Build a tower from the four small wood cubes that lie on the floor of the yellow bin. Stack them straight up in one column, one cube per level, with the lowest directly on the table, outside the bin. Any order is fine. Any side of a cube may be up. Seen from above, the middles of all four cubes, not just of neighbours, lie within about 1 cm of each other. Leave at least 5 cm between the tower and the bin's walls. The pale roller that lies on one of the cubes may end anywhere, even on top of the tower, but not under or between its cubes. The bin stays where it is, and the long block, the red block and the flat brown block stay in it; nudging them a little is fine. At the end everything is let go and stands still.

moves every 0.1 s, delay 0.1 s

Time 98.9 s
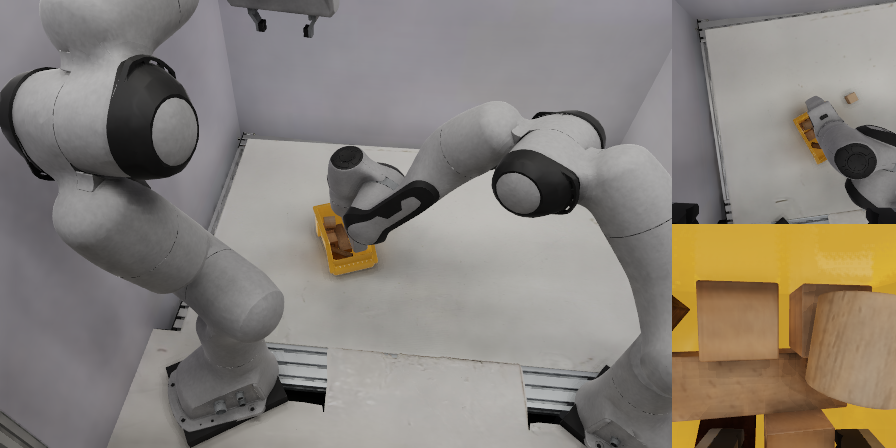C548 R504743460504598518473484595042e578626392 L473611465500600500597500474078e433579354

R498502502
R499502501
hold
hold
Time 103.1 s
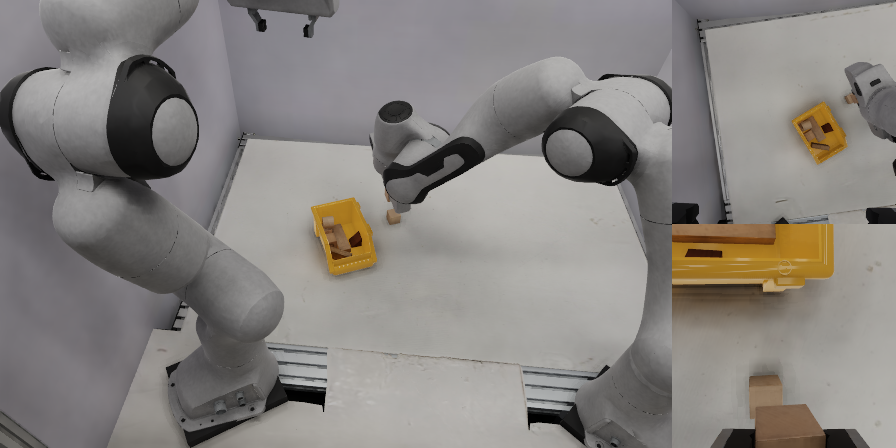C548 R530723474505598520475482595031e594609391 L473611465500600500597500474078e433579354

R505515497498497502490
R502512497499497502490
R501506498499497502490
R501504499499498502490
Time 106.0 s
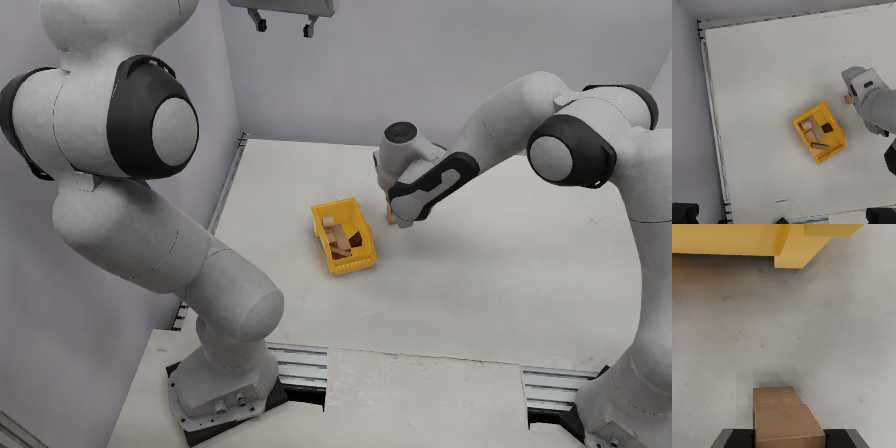C548 R532736474503598519473483595030e592615395 L473611465500600500597500474078e433579354

hold
hold
hold
hold
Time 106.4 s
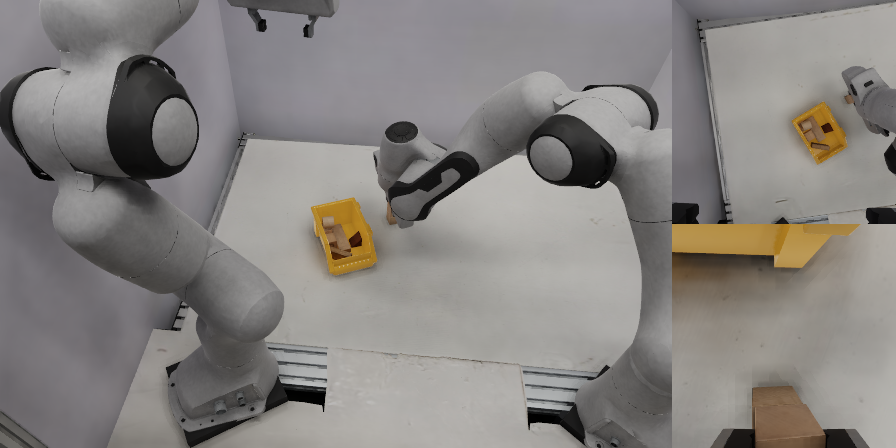C548 R532736474502598519473483595030e592615396 L473611465500600500597500474078e433579354

R501500499500500500515
R501501499500500500515
R501500499500500500513
hold
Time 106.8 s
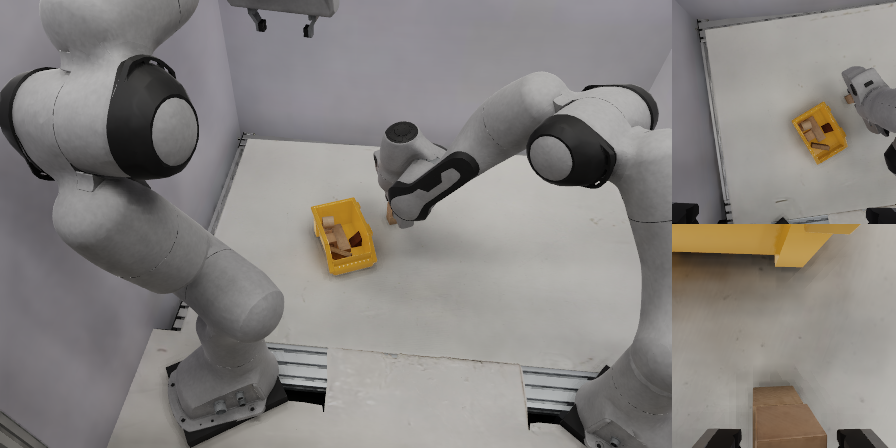C548 R532736474502598518473483595044e592615396 L473611465500600500597500474078e433579354

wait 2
R499498500
R499496500
R500487499
R501478497
R498462496499499501500
R497449495498499502500
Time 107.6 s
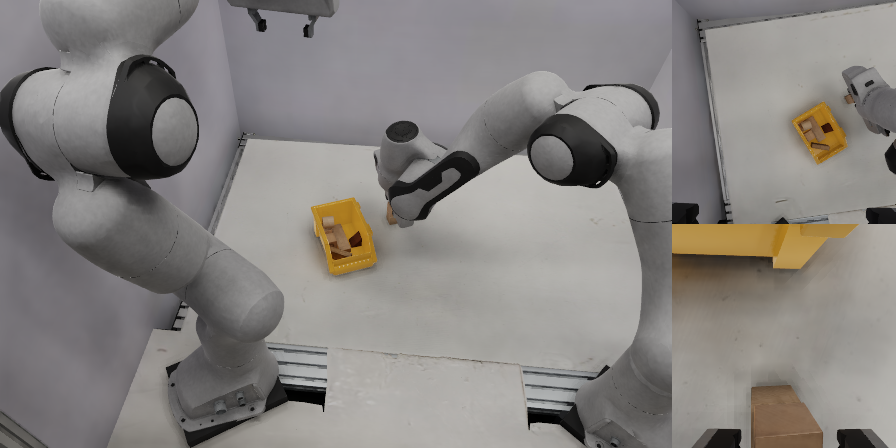C548 R532734475501598519473482595044e593613395 L473611465500600500597500474078e433579354

R487453484497499502500
R479462474496499502500
R471473465495499501500
R478485469496499500500
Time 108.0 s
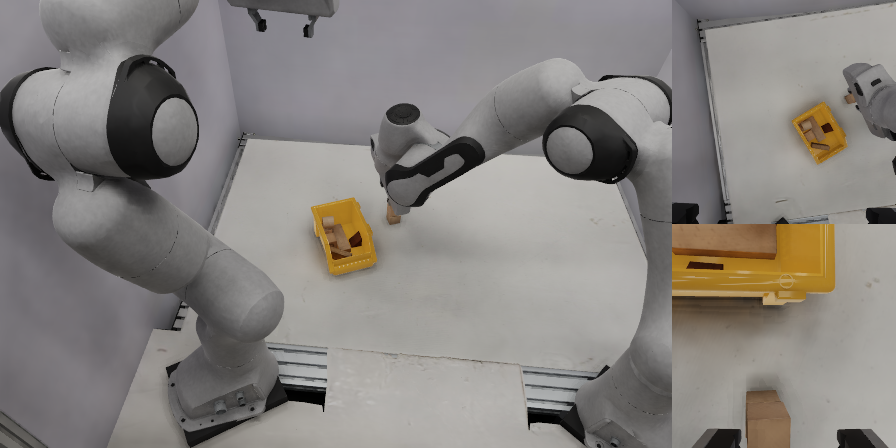C548 R525722472496598519473481594044e594609392 L473611465500600500597500474078e433579354

R477492468496500499500
R475496468496501500500
R470496465496502500500
R476496471497502500500
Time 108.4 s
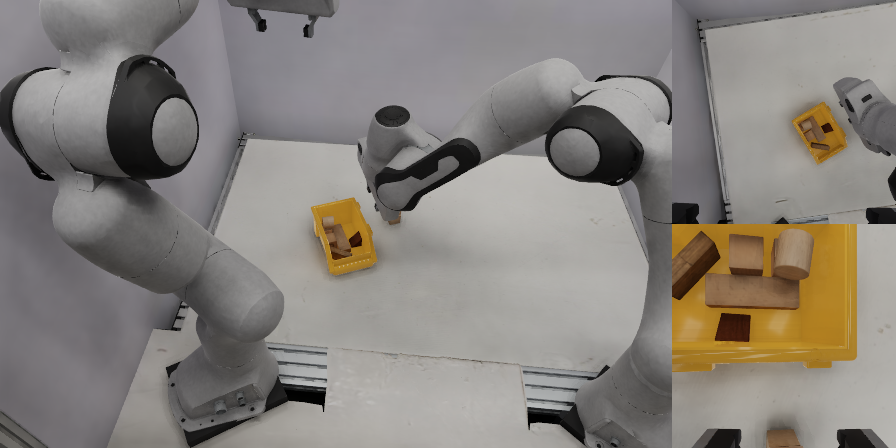C548 R518721465493598516470482594044e593608390 L473611465500600500597500474078e433579354

R474496471497502500500
R472497471497502500500
R471497472497503500500
R467502470497503501500
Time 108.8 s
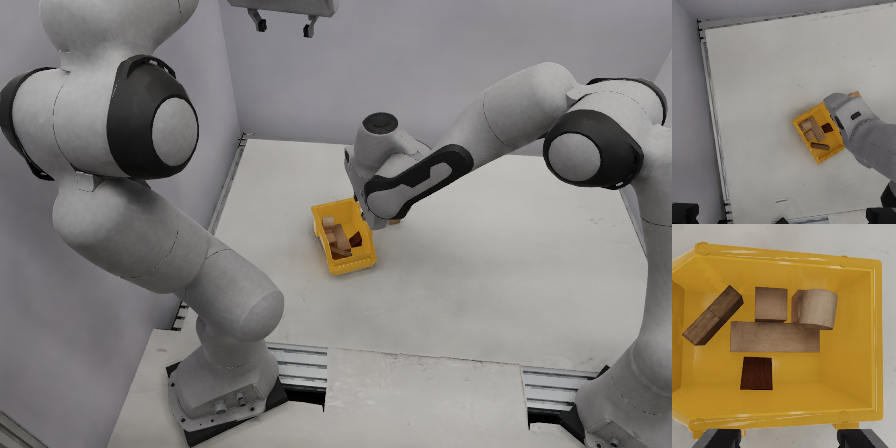C548 R509721456490599514469484594044e590608388 L473611465500600500597500474078e433579354

R463507470497503501500
R470507479497503500500
R474517486498503500500
R478524493499503499500
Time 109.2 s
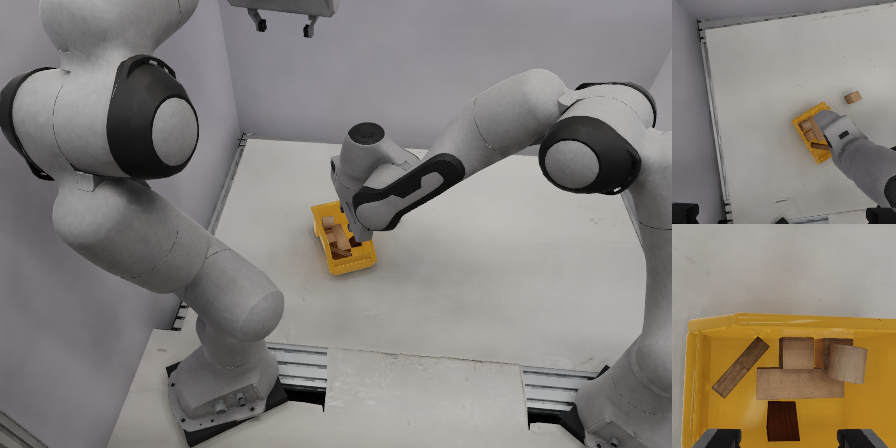C548 R501722448489599512469485594044e588609386 L473611465500600500597500474078e433579354

R483523498499503499500
R485525501500503499500
R487523504
R488519505501503500500
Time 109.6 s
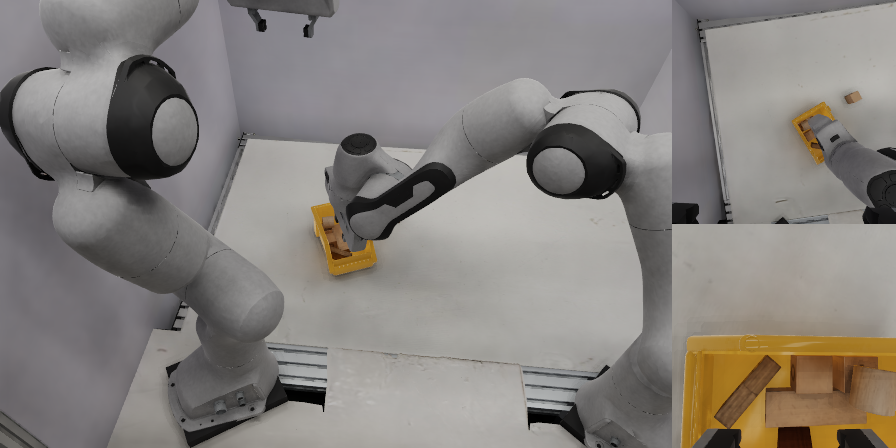C548 R499728446489599510469487594044e585612387 L473611465500600500597500474078e433579354

R489517505501503500500
R490515505502503499500
R491512505502503499500
R491510505502502499500
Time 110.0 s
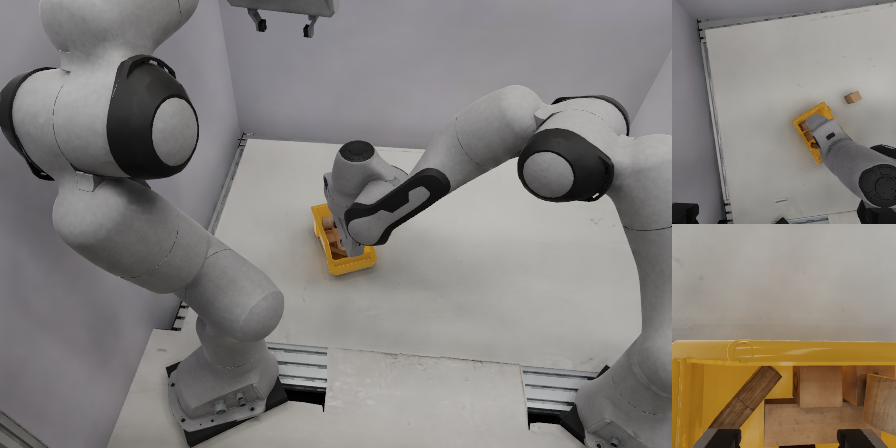C548 R498733446489599509470488595044e583616389 L473611465500600500597500474078e433579354

R491509505502502499500
R492507505502502499500
R492505504502502499500
R492504504503502499500
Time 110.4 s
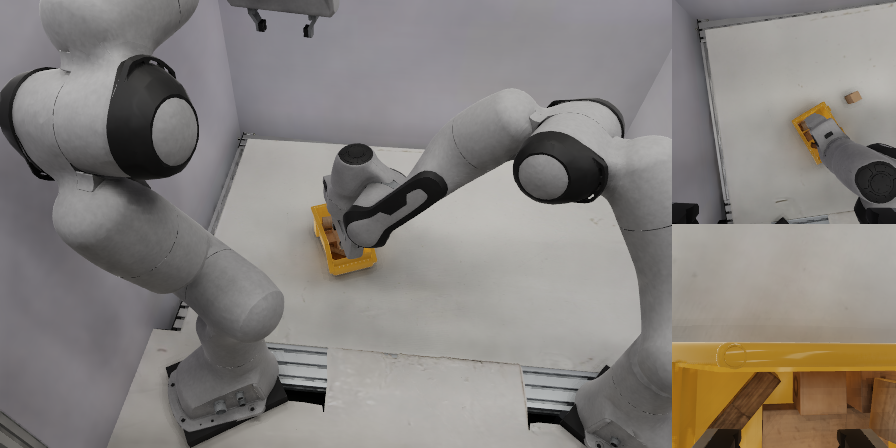C548 R497735447489599509470488595044e582618390 L473611465500600500597500474078e433579354

R493503504503502499500
R494502503502502499500
R496502502
R498503502
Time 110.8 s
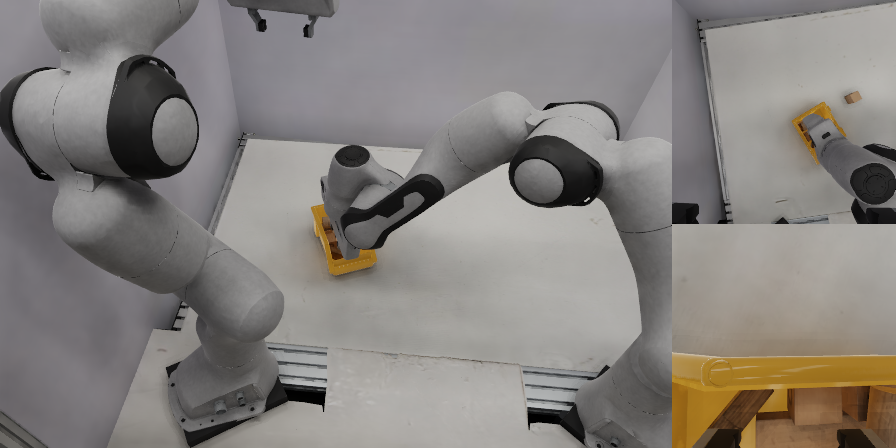C548 R495736447489599511471487595044e581619389 L473611465500600500597500474078e433579354

R501504502
R502505501
R502505500
R502504500
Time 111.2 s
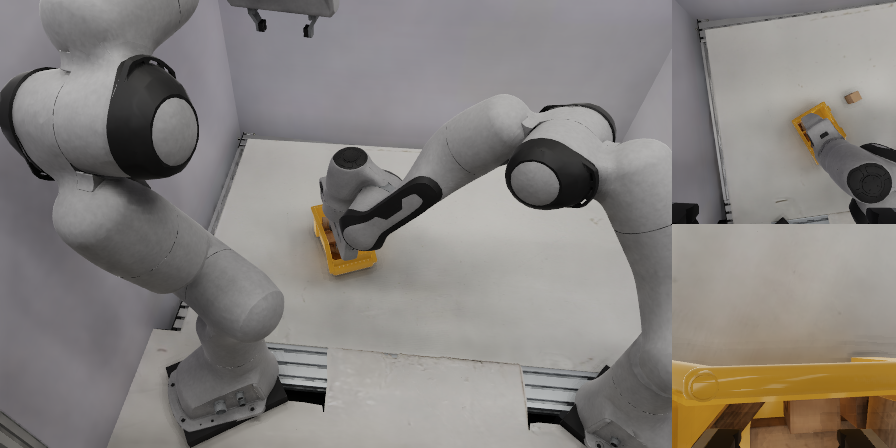C548 R495737448489599511472486595044e580620390 L473611465500600500597500474078e433579354

R501502500
hold
hold
R501499499
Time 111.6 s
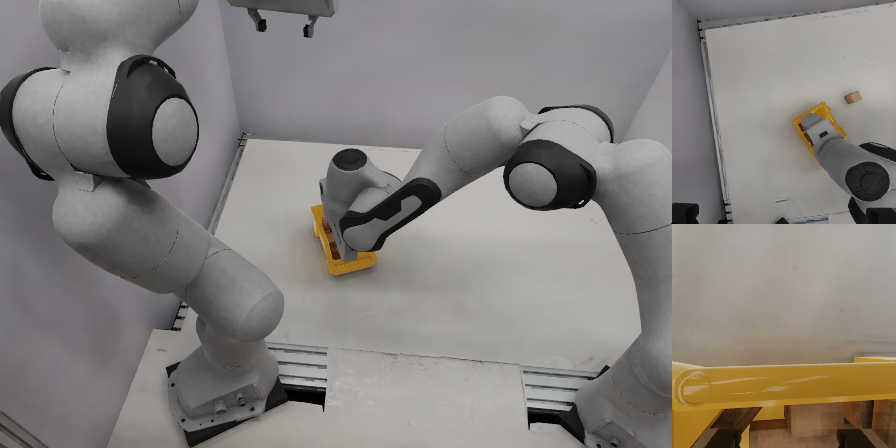C548 R495738448490599511472486595044e580621390 L473611465500600500597500474078e433579354

R502499499
R502499499
R502499499
R502499499
R502499499
R502499499
R502499499
R502499499
R502499499
R502499499
R502499499
R502499499
R502499499
R502498499
R501498499
R501498500
R501498500
R501498500
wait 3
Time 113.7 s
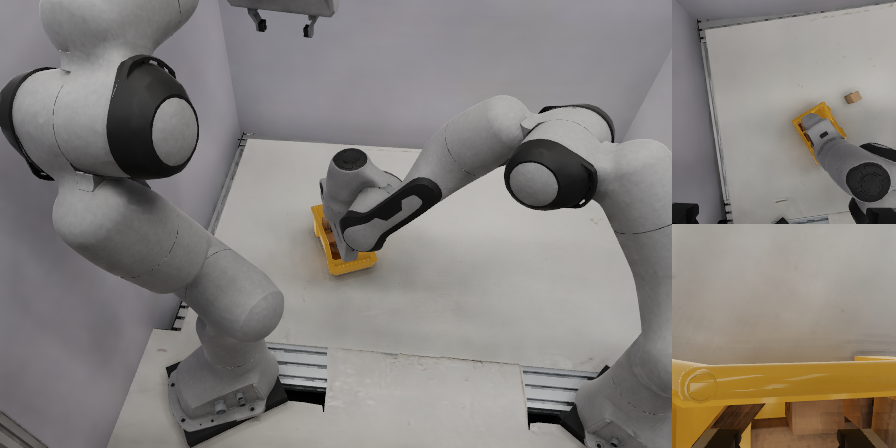C548 R495738448490599511472486595044e580620390 L473611465500600500597500474078e433579354

hold
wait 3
R497502500500499500466
R494503501500499500466
R492503501500499500480
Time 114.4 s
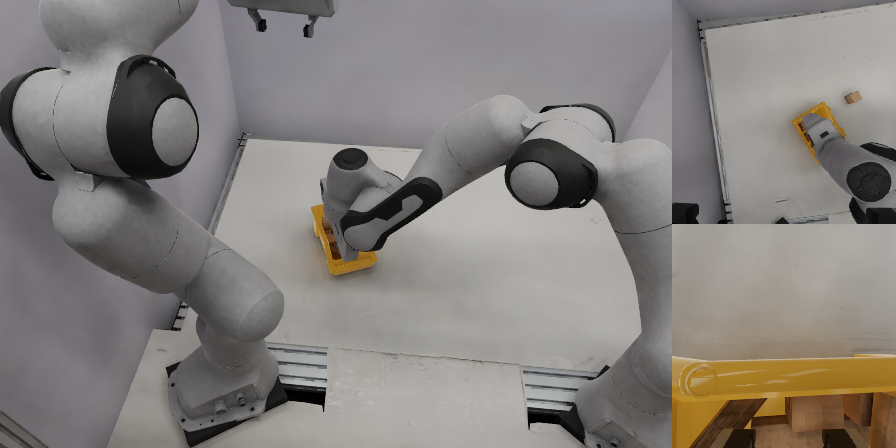C548 R495737448490599511472486595009e580620390 L473611465500600500597500474078e433579354

R491505501
R490506501500498500506
R490508501
R490509500
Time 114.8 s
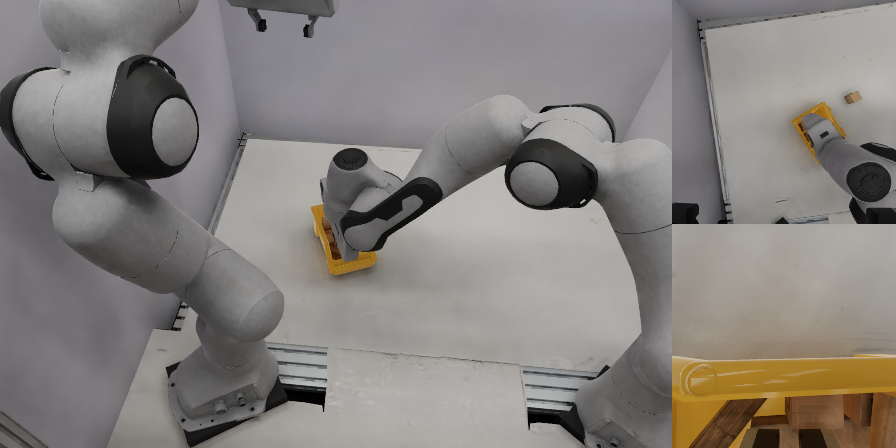C548 R495738448490599511472486595009e580620390 L473611465500600500597500474078e433579354

R490511500
R490512501
R492513500
R493513500
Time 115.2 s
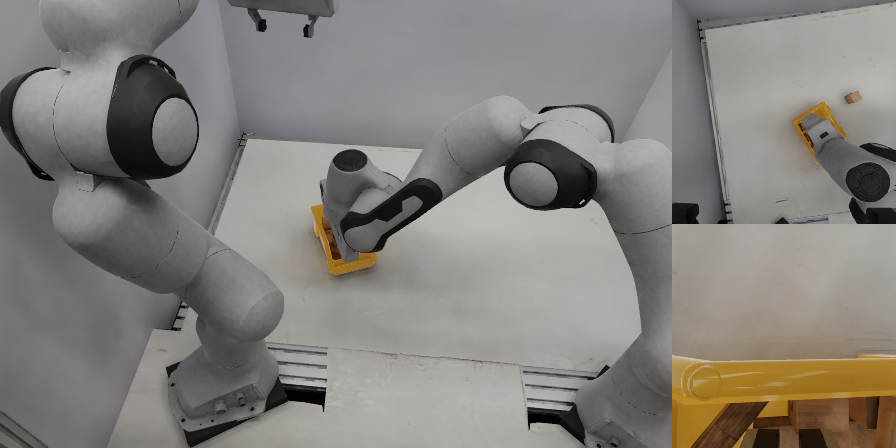C548 R496738447490599511471487595009e580621390 L473611465500600500597500474078e433579354

R494512499
R494512499
R494511499
R493509500
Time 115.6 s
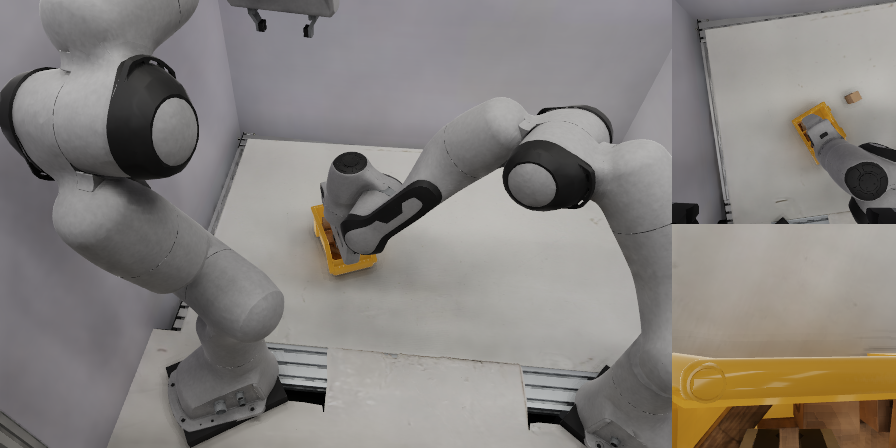C548 R496740447491599510471487595009e580621390 L473611465500600500597500474078e433579354

R493508500
R493507500
R493507500
R493507500
R493507500
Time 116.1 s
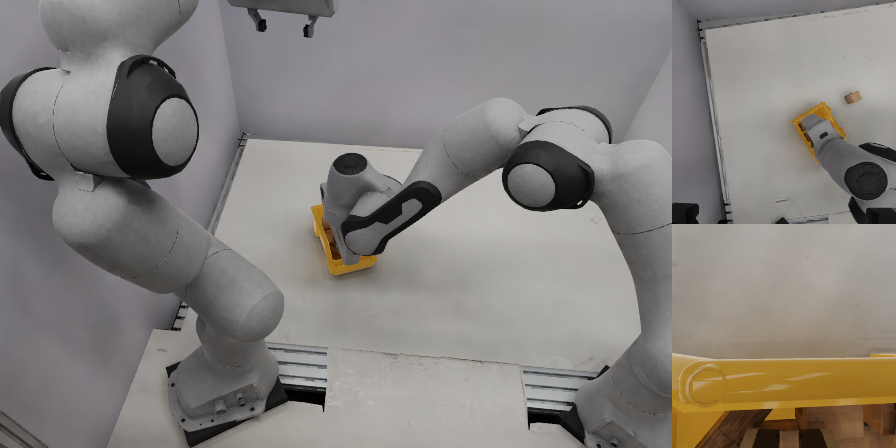C548 R496740447490599511471487595009e580622390 L473611465500600500597500474078e433579354

R500500500500500500500
hold
hold
hold
R500500500500500500540
